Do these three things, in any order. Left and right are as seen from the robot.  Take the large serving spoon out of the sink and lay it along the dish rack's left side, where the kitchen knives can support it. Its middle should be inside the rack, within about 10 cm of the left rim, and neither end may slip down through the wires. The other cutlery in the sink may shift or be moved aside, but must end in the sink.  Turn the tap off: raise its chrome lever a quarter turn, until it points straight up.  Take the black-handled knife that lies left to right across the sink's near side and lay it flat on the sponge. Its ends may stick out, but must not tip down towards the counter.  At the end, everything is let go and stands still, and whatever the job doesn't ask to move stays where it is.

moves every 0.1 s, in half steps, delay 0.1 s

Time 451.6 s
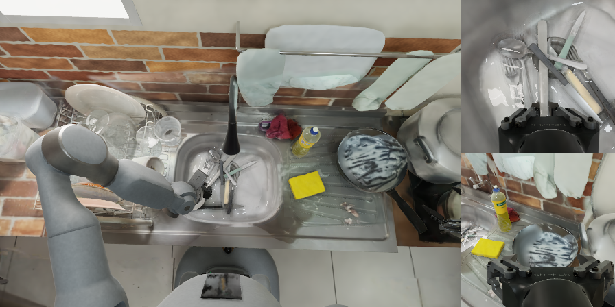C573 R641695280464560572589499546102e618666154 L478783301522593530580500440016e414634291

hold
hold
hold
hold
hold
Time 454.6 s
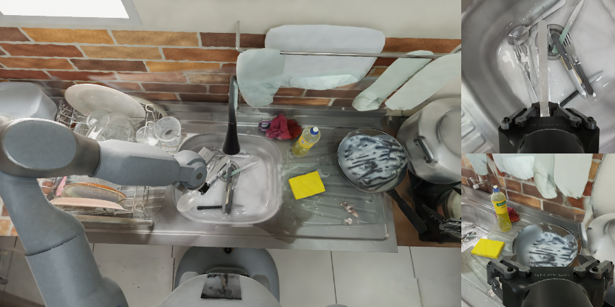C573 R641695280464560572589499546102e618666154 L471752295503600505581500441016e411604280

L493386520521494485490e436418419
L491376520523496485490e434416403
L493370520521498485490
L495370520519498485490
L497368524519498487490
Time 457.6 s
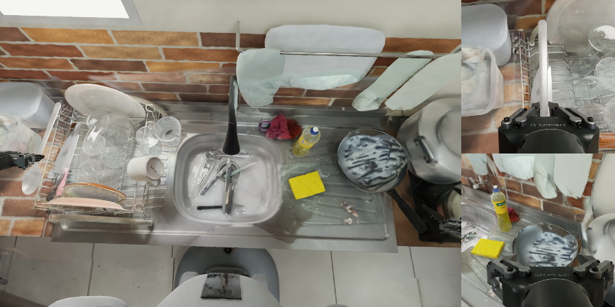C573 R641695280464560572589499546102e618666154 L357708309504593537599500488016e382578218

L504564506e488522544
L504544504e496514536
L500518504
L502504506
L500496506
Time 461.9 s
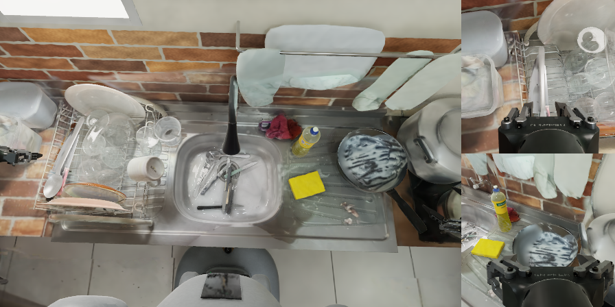C573 R641695280464560572589499546102e618666154 L357695309506594533598500482040e391571223

L498500498e510496508
L496502498
hold
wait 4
R480504501498496498500
R462510502498492498500
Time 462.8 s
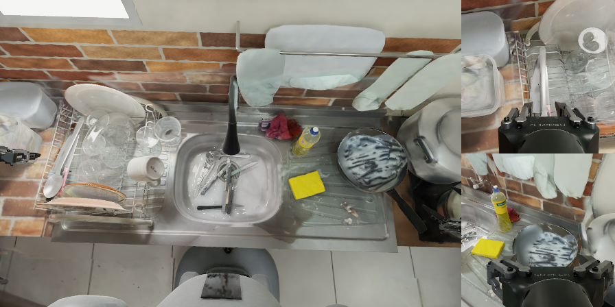C573 R640695280463560571589499546102e618666154 L357695308506594532598500482040e393571224

R430520503496484496500
R408526502492480496500e503462488
R382530505490474494500e508452492
R368536504488470491500
R360536506490468492500
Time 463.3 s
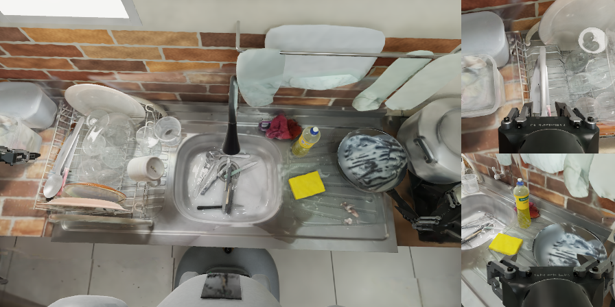C573 R620700281456565562580499559102e618661153 L357695308506594532598500482040e393571224

R360536504490468492500
R360534504490468492500e529466533
R362534504490468492500e536462548
R360536502488466491500
R360536502488466491500
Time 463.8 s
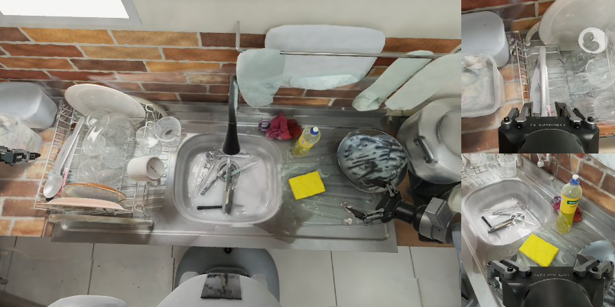C573 R586709283447573543562499578102e625654162 L357695308506594532598500482040e393571224

R362534502490468492500
R362534500490468492500
R362536498488466491500
R364538498488466491500
R368546498490470492495
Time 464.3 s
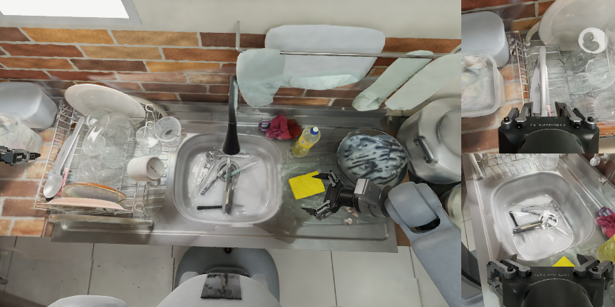C573 R549718285444581519536503593102e634646194 L357695308506594532598500482040e393571224

R372552496490472492495
R376562490490472490489
R380570493492472490491
R386580489492476492483
R394586491494478490487
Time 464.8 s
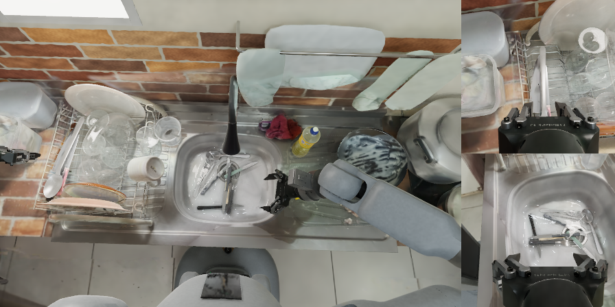C573 R521732285448585504517506598090e631640233 L357695308506594532598500482040e393571224

R402596488496482490476e409502654
R406602488496484492482e397506644
R423610487497484488472
R422610489498486490481
R431598487498490492477
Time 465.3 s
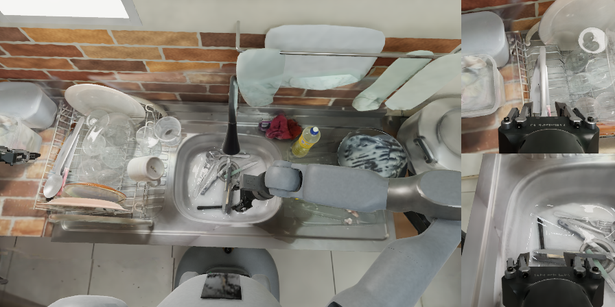C573 R497756283455589495503507600055e609644268 L357695308506594532598500482040e393571224

R439586487498492492485e397522571
R458562494498494494486e411496556
R474542499502492494493
R492520508
R496508500e486494507
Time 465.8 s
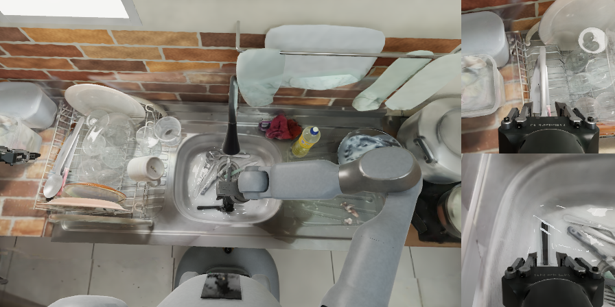C573 R485772281460591491497508600033e589650281 L357695308506594532598500482040e393571224

Re494492504
hold
hold
hold
R496512502
R492524500
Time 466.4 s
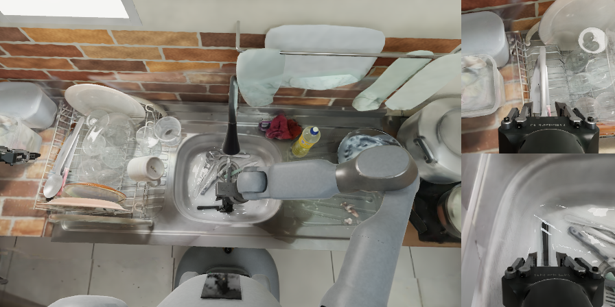C573 R485773281460591492497508600033e586650283 L357695308506594532598500482040e393571224

R488538493498498500500e459498518
R488542491e447492524
R492536498
R494530500
R490524496e465498512
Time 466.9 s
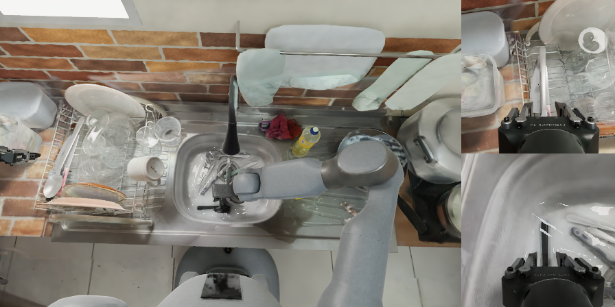C573 R482781280460591491496508600033e579650286 L357695308506594532598500482040e393571224

R492524494e463494512
R498514500502498500467
R502506500500500500467
R500502498500500500478
R500500498500500500490
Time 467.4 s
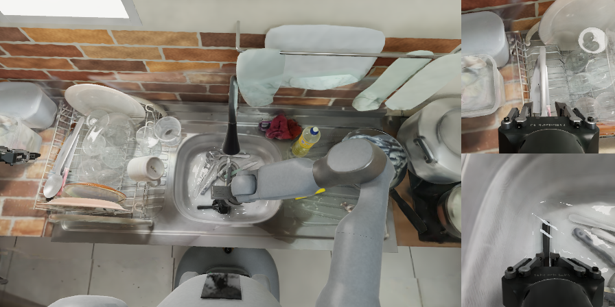C573 R481784280460591491496508600011e575651287 L357695308506594532598500482040e393571224

R500500498500500500490
R500500498500500500490
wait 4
R488490497498500510490
R476478499497500520490
R470470501499502526490
R464464502499506528490
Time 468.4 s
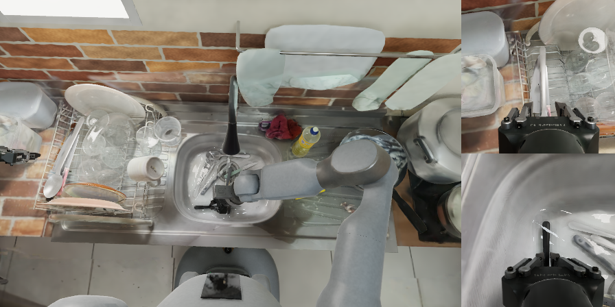C573 R477781280451587490495508600011e577651286 L357695308506594532598500482040e393571224

R464464504499510530490e520498493
R463464510501512530490e514498495
R471464511501512526490
R469458515499514524490
R475450513499516516490e508480498
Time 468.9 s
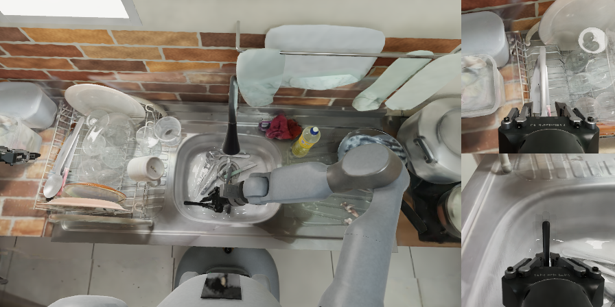C573 R468771282430572496502507600011e583651284 L357695308506594532598500482040e393571224

R481440515500518508490e500456504
R492444510502510500490
R498456506500506496490
R500474506
R498488506e496486502
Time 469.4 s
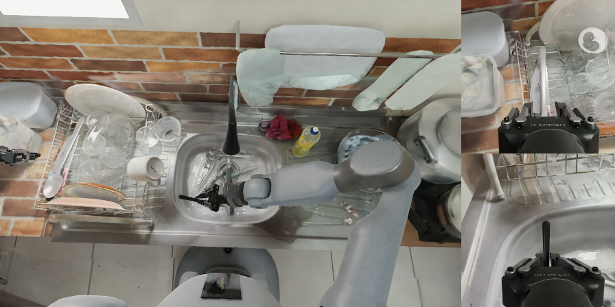C573 R466760284428570503513508599011e585645284 L357695308506594532598500482040e393571224

R500498504
hold
R500498504
R500498504
hold
hold
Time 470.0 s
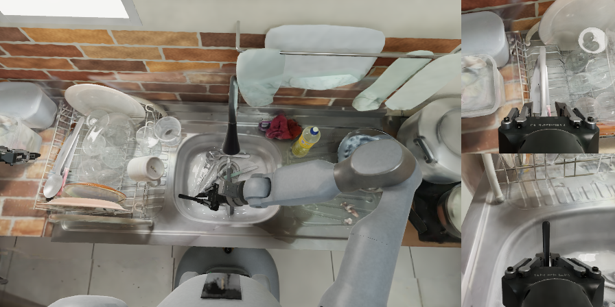C573 R466759285428570504513508599011e585643284 L357695308506594532598500482040e393571224

hold
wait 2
R504482498500502498490
R510464498500502494490
R520432499500502490490
R526412503501502486490
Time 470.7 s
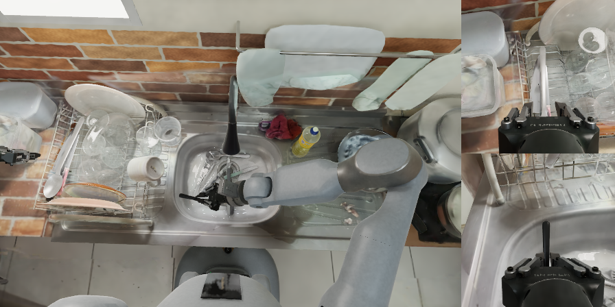C573 R467755285431572504515508599011e586638283 L357695308506594532598500482040e393571224

R544394504503500482490
R562390503503498482490
R592416508503492486490
R612444511503488488490
R629476518503488488490
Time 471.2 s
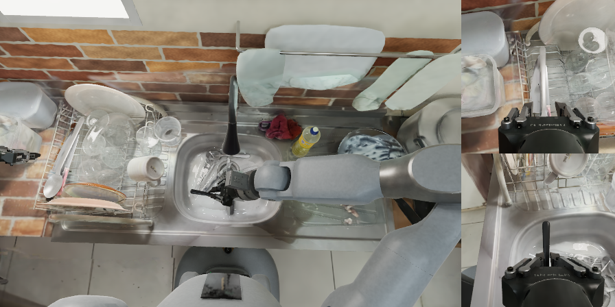C573 R484733286442581503512505599011e596615272 L357695308506594532598500482040e393571224

R629488518502486492490e578482421
R633496518500488492490e576496423
R633496522500488492490
R631494522502486492490
R633496522502488492490
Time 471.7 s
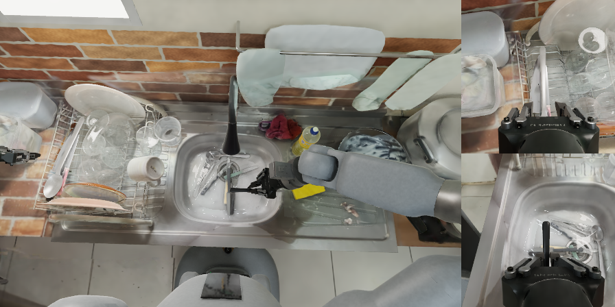C573 R516731288449586495497504600011e613609253 L357695308506594532598500482040e393571224

R631496522500488494490
R633496522500486494490e541514444
R635502524502488492490e538520452
R629506522502488492490
R601526517502490492490
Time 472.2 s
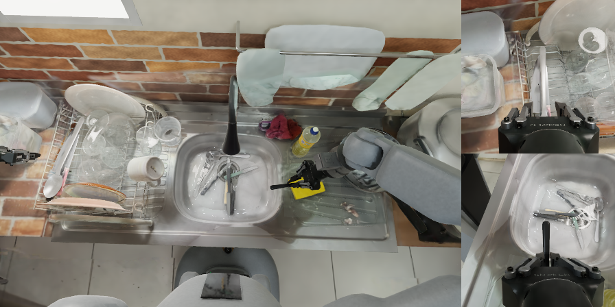C573 R553731292456589488481504598011e621610241 L357695308506594532598500482040e393571224

R575542513502494492490
R538546502498498494490
R514542499498500494490
R502526498e502514508
R500510498e506512498
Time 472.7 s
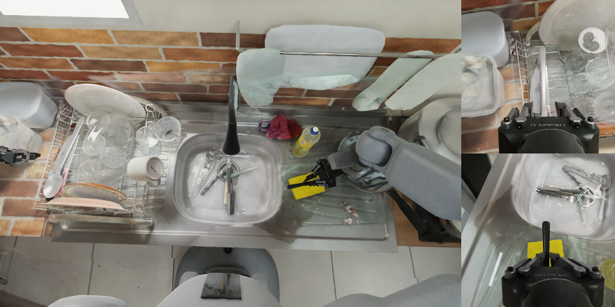C573 R562739294462592487478504597011e622613242 L357695308506594532598500482040e393571224

hold
hold
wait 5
R500514500
R500528500
R500534498
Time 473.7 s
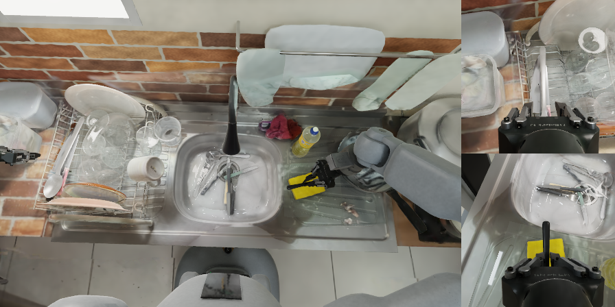C573 R562742294462591487478504598011e622615243 L357695308506594532598500482040e393571224

R498532500
R498526500
R498524500
R498512502
R498504502
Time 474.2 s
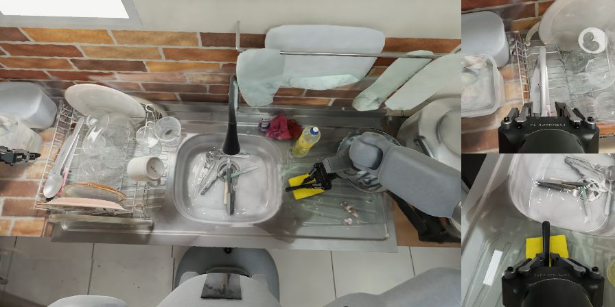C573 R562749293462591487478505598011e622618246 L357695308506594532598500482040e393571224

hold
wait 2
R498500502502500502515
R500500502502500502515
R502500500500500500512
hold
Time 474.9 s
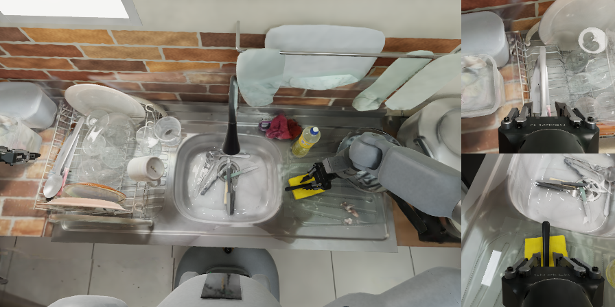C573 R562748294461591488478504597022e622618246 L357695308506594532598500482040e393571224

hold
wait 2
R500486498
R500472498
R502446498502500500506
R506432492500500500506
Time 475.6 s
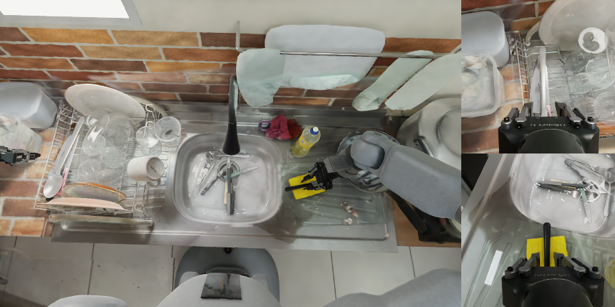C573 R563743293462592487478504597025e623616242 L357695308506594532598500482040e393571224

R511414488502500502507
R515406485e528488421
R515414487502502500505
R508426490
R506448494
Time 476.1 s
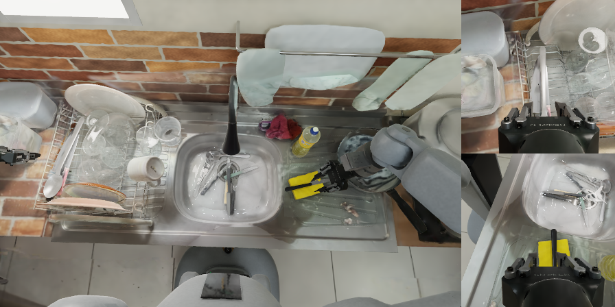C573 R566725289462592487478505598033e627612229 L357695308506594532598500482040e393571224

R504464496
R502482496
R498492500
hold
hold
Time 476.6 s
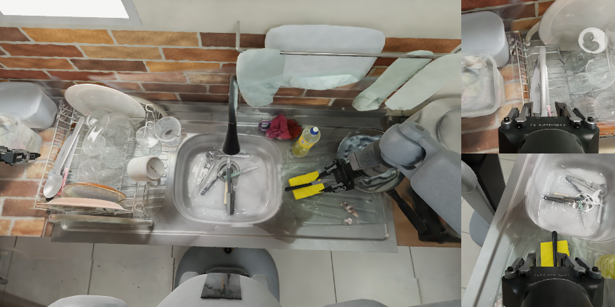C573 R567718289462592488479504598034e628611224 L357695308506594532598500482040e393571224

hold
hold
hold
hold
hold
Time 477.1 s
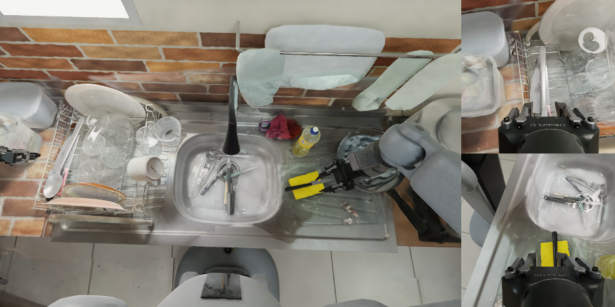C573 R567718289462592488479504598034e628611224 L357695308506594532598500482040e393571224

hold
hold
hold
hold
hold
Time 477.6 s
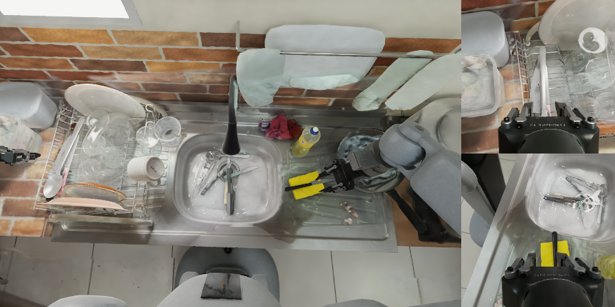C573 R567718289462592488478504598034e628611224 L357695308506594532598500482040e393571224

done
